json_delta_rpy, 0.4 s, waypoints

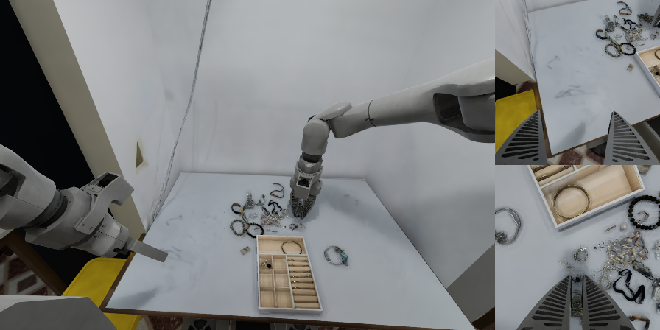R 297 -174 30, 0 0 -100, 40 92 0, 19. L 62 274 145, 38 -14 -91, -35 -94 0, 119. Base. Camera -236 23 577, 85 0 -53, 1 -100 2

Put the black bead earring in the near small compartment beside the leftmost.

{"right": {"position": {"x": -20.5, "y": 10.7, "z": 38.5}, "rotation": {"roll": 0.5, "pitch": -0.2, "yaw": -5.4}, "grip": 0.11}, "left": {"rotation": {"roll": 0.0, "pitch": 0.1, "yaw": 0.0}}, "base": {"forward": -0.2, "left": -0.1, "turn_left": 0.0}}
